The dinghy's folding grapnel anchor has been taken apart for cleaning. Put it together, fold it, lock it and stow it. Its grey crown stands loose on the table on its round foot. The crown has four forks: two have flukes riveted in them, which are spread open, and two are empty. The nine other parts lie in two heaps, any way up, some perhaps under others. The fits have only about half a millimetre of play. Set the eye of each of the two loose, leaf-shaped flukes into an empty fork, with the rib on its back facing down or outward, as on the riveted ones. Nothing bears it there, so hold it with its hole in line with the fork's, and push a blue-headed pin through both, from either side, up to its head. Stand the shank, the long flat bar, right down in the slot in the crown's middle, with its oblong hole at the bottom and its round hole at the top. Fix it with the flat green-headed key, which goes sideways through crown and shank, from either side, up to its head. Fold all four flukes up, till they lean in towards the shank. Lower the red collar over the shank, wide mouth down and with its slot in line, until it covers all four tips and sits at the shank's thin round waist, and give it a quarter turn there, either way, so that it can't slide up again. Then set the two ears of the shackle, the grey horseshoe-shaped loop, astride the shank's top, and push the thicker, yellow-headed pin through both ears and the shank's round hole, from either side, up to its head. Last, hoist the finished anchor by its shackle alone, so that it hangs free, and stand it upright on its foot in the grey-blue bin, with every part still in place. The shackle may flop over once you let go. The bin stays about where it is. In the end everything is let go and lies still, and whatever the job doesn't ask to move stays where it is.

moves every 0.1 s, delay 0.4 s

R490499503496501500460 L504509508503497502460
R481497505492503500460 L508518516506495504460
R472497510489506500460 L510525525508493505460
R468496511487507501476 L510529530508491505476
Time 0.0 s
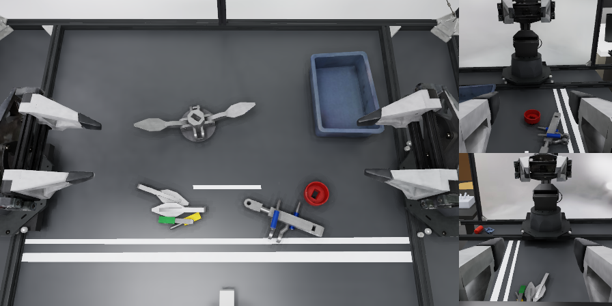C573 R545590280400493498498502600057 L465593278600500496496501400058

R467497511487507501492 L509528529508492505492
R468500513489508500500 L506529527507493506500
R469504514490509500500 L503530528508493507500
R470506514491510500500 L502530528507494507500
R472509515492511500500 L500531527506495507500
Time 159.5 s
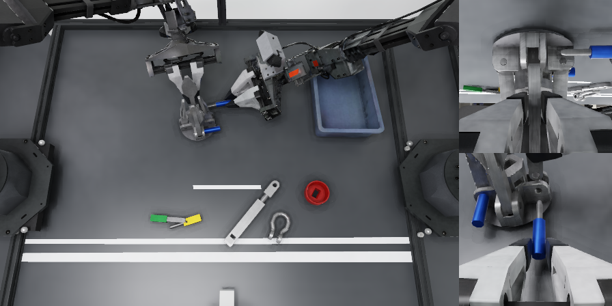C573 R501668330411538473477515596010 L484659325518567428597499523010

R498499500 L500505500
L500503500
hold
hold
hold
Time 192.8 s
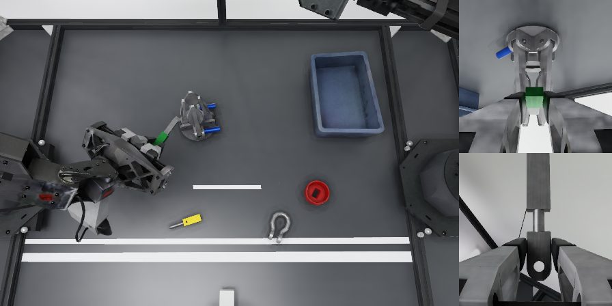C573 R476565364429512570567542561020 L472642297533576555415499553014

R507499484
R504497483
R502494479
R501494477
R499493476
R498491479502498501490
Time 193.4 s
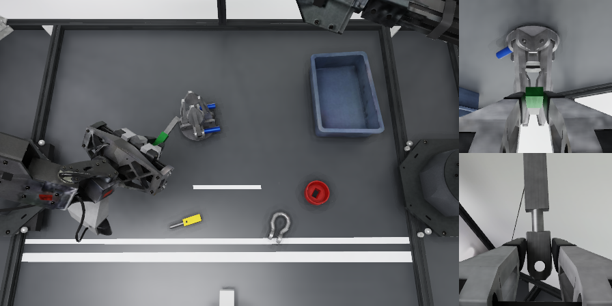C573 R478567360433514573570542557020 L472642297533576555415499553014

R497489477503497501490
R495487474503496501490
R495485471503495501490
R492486467503495501490
R492487467503495501490
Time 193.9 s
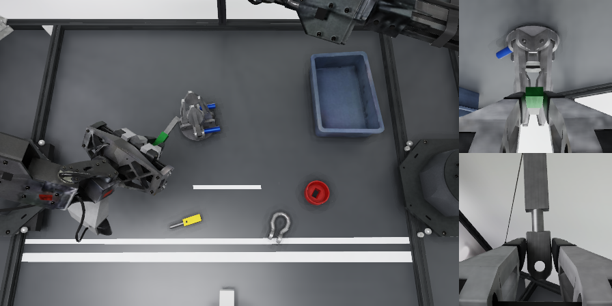C573 R480570359436515575573543553020 L472642297533576555415499553014

R492487471503495501490
R493486475503495501490
R494488478503495501490
R494487478503495501490
R494486478504495501490
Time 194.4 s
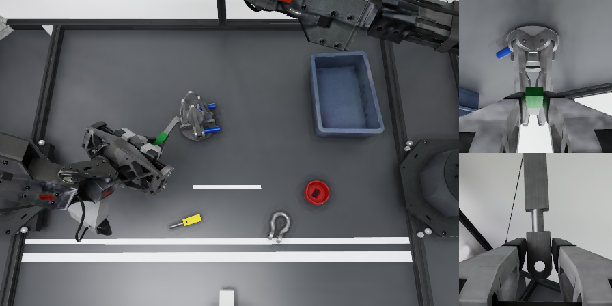C573 R480570356436515575573543553020 L472642297533576555415499553014

R493487478503495501490
R494491481502496500490
R496494488501497500490
R499496495
R500498499
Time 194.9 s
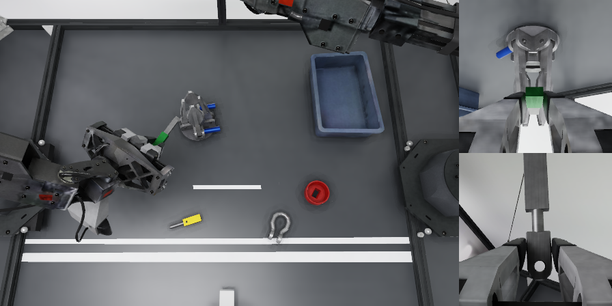C573 R480568354435514575572543554020 L472642297533576555415499553014

hold
hold
hold
hold
hold
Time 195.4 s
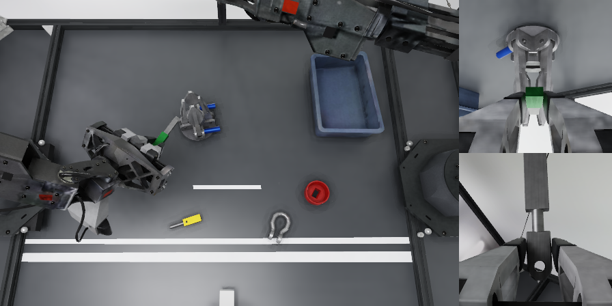C573 R478566350433513573570542557020 L472642297533576555415499553014

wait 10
R499498494496501503490
R497498489492501505490
R494502479486501506490
R491506468482501506490
R490515462480500504490
R489520460479500502490
R492515473486500501490
R493518477486501500490
R493525475483501499490
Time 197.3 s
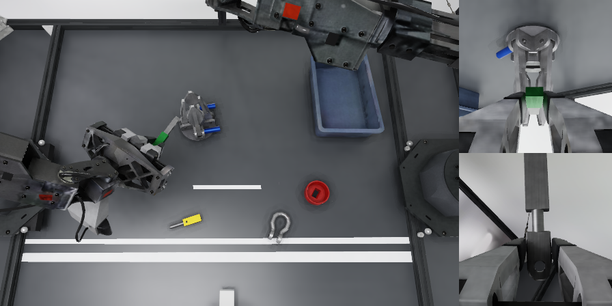C573 R478568343434522572569554547020 L472642297533576555415499553014

R494530483480504499490
R495532492480505498490
R498532503480507498490
R501531510480509498490
R503531515480510498490
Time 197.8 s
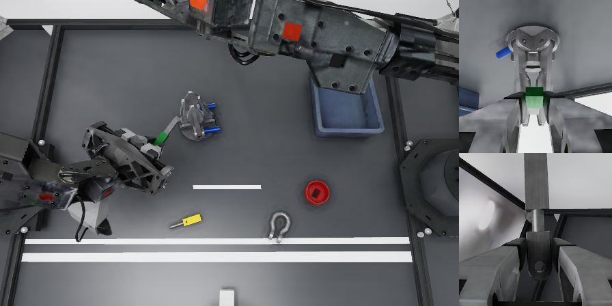C573 R477576332435540565570565531020 L472642297533576555415499553014

R503530514480509498490
R502530511480509497490
R502529508480508497490
R501529505479507498490
R501528504479507498490
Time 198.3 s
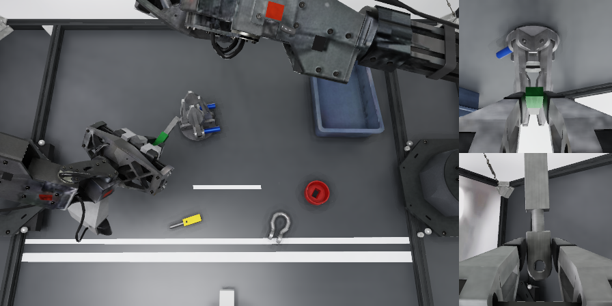C573 R478588333443560556574567503020 L472642297533576555415499553014

R501525502479507498490
R501525501479506498490
R501523498478505498490
R501521497478505498490
R500519496478504499490
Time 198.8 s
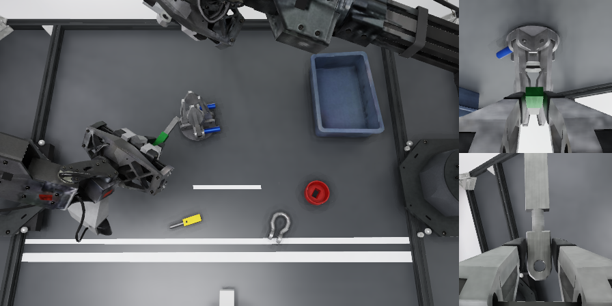C573 R481600335453579539576559472020 L472642297534576555415499553014

R499517494478504499490
R500514493478503499490
R500512492478502499490
R500509492478501500490
R501507491477500500490
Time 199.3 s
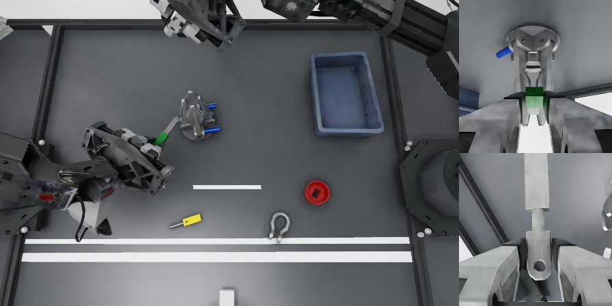C573 R482607334457589517576546453020 L472642297534576555415499553014

R501505491477499500490
R502502490477499501490
R503498491477498502490
R503495491477497502490
R505493492477496502490
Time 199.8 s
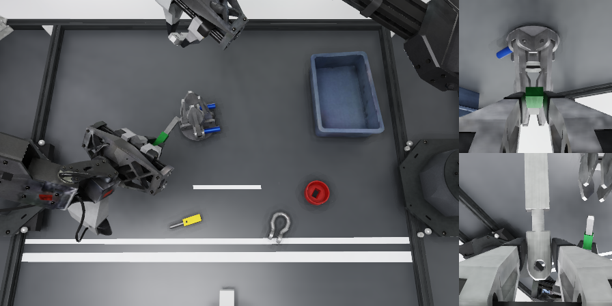C573 R484610331459591489576527440020 L472642297534576555415499553014

R506491493478495503490
R509489495478494504490
R510486495478493504490
R510486496481493504490
R509489497485494504490
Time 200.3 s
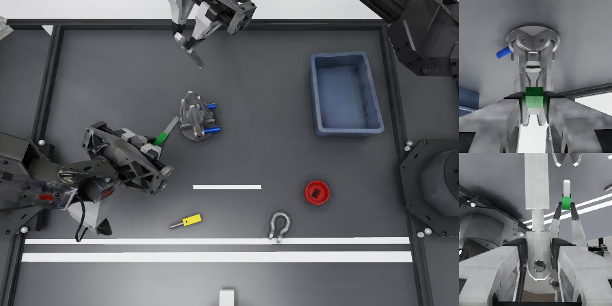C573 R486608328459582459578509438020 L472642297534576555415499553014

R504493497490496503490
R500498496494498502490
R498500496497499501490
R498501496
R499499497
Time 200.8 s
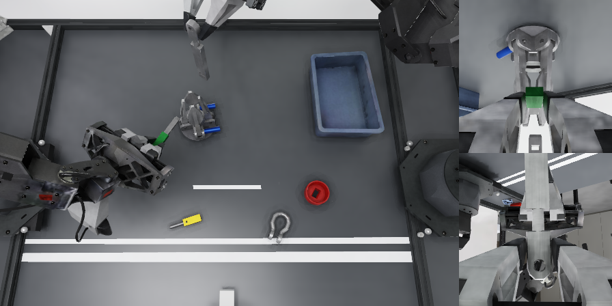C573 R491603328460567437583498444020 L472642297534576555415499553014

R499499497
R499499496
hold
hold
hold
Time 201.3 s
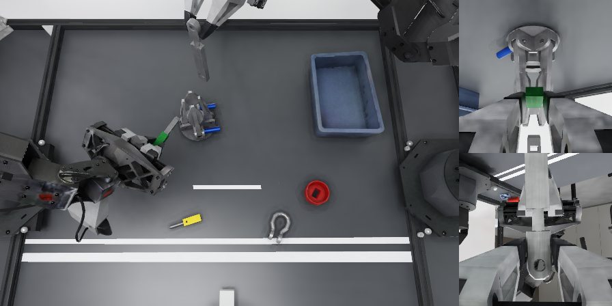C573 R491603328460565436583497445020 L472642297534576555415499553014

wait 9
R496502491499499500490 L501505501
R492504483498498499490 L501510501
R488502478 L501519503
R486499475499499501490 L500525503
R488502481 L499529505
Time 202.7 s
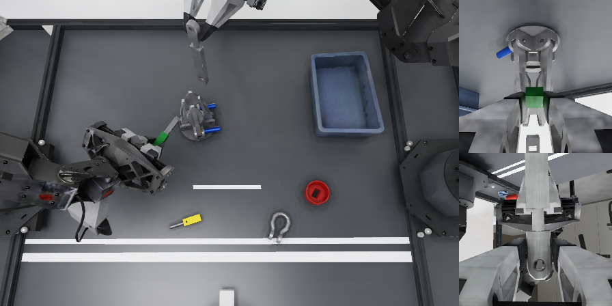C573 R491604327460564434584496445020 L472642297534576555415499553014

R492501487 L500529505
R497504494 L499529505
R500506498 L499529505
R502506502 L498529504
R502506504502502501490 L498529505
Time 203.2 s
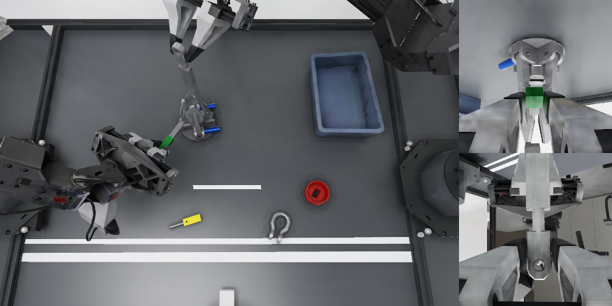C573 R486605318461562432585496447020 L474649297535576555415500553014

R502510505502502502490 L498525504
R502513505502502502490 L497522504
R503517507 L497514503
R503518508 L495509503
R503510508501502501490 L495506503
